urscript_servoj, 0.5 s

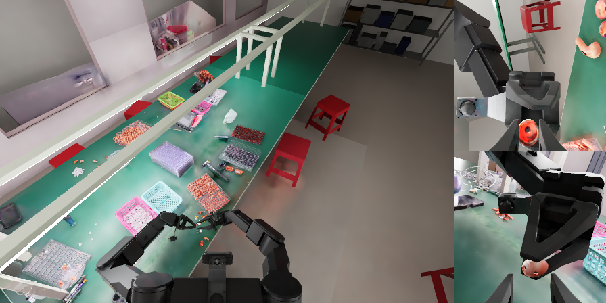R joints -43 8 65 -57 5 50 -51, 375 125 84, -31 95 7, 92 28 28, 27. L joints 30 -45 -54 80 -55 21 67, 368 148 96, -16 -95 -25, 21 22 -95, 14. Camera -76 -22 1215, 66 -1 -75, 1 -100 1
servoj([-0.7543, 0.1440, 1.1338, -0.9866, 0.0799, 0.8803, -0.8930]) # right
rq_move(186) # right
servoj([0.5214, -0.7869, -0.9345, 1.4042, -0.9572, 0.3735, 1.1695]) # left
rq_move(219) # left

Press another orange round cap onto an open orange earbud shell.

servoj([-0.7476, 0.1448, 1.1223, -0.9958, 0.0679, 0.8802, -0.8937]) # right
rq_move(184) # right
rq_move(229) # left
